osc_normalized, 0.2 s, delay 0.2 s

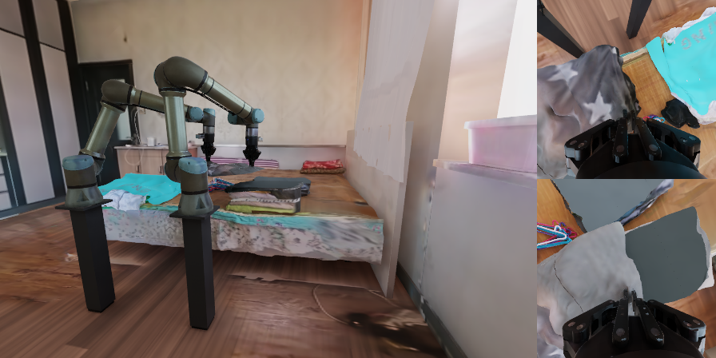R 439 -444 274, -1 1 -100, -43 -90 -1, 10. L 508 -125 294, 4 10 -99, 43 90 11, 10. Camera -887 -803 438, 97 18 -18, 19 -98 0

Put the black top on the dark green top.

[-0.003, -0.072, 0.000, 0.000, 0.000, 0.000, 1.00, -0.002, -0.069, 0.002, -0.019, -0.004, 0.000, 1.00]
